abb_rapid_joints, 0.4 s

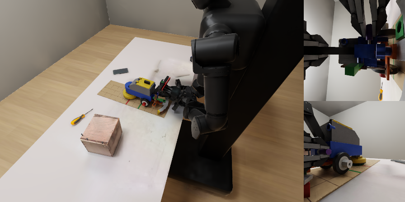R joints 21 -18 48 -83 -103 -27 42, 247 -41 78, 93 37 0, 0 0 -100, 15. L joints 13 22 -60 -83 159 39 -66, 232 11 188, 96 -14 24, 14 99 0, 18. Camera 57 743 851, 21 -65 -73, -95 -31 0
T_ROB_R: MoveAbsJ [21.3,-17.7,48.3,-82.5,-102.9,-26.9,42.5], vmax, fine, tool0;
T_ROB_R: g_MoveTo 14.8;
T_ROB_L: MoveAbsJ [13.2,21.8,-60.1,-82.9,159.0,39.5,-66.3], vmax, fine, tool0;
T_ROB_L: g_MoveTo 18.1;

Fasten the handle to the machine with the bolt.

T_ROB_R: MoveAbsJ [20.8,-16.6,48.8,-81.8,-102.4,-27.4,42.1], vmax, fine, tool0;
T_ROB_R: g_MoveTo 0.0;
T_ROB_L: g_MoveTo 5.1;
